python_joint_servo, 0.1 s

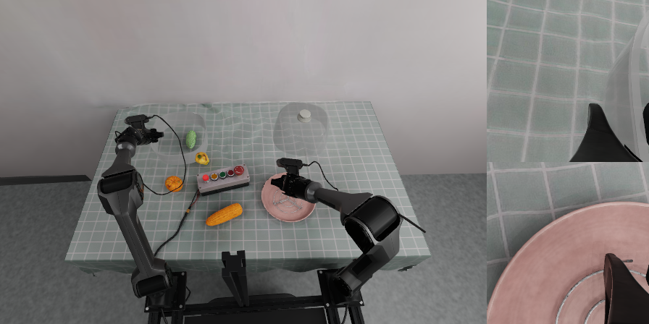R joints 33 96 -50 -47 34 83, 333 -152 41, 49 -12 -86, -23 -97 1, 24. L joints 14 126 -98 -29 27 32, 562 397 61, 66 -2 -75, 6 -100 8, 30. Camera -107 10 884, 54 1 -84, -2 -100 -2
right.servo_j([0.581, 1.679, -0.876, -0.813, 0.598, 1.456])
right.gripper.move(0.024)
left.servo_j([0.243, 2.203, -1.712, -0.497, 0.474, 0.555])
left.gripper.move(0.030)

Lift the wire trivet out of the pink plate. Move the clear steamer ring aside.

right.servo_j([0.559, 1.705, -0.857, -0.846, 0.551, 1.485])
left.servo_j([0.231, 2.233, -1.741, -0.485, 0.453, 0.547])
